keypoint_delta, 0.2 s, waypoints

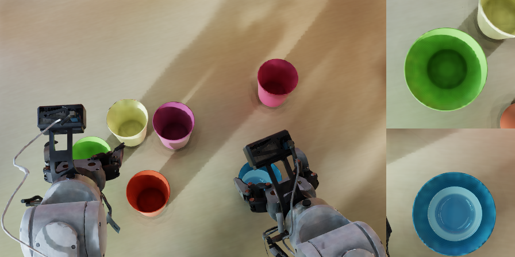R 121 907 271, -30 64 71, 92 -1 40, 103. L -179 905 301, -6 71 70, 100 0 8, 103. Camera 1037, 0 94 35, 100 0 0

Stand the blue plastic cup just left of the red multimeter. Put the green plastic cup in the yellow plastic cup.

R499502499503500500495501497 L504501501495500500504500501
